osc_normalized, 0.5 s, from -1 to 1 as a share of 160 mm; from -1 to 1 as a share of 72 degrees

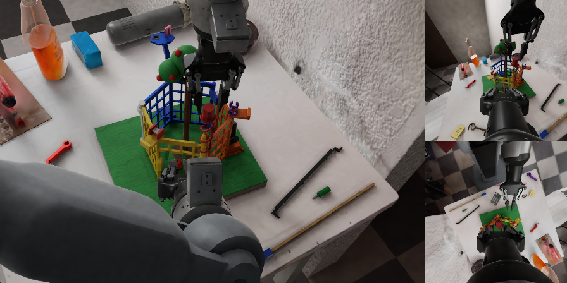R 485 -31 281, 0 -1 -100, 25 97 -1, 32. L 444 38 209, 80 -15 -59, -25 -97 -8, 17. Camera 66 184 845, 51 -28 -81, -38 -92 8

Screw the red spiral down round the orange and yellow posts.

[0.008, -0.007, -0.017, -0.001, 0.001, 0.168, 0.41, 0.000, 0.000, 0.000, 0.000, 0.000, 0.000, 0.66]
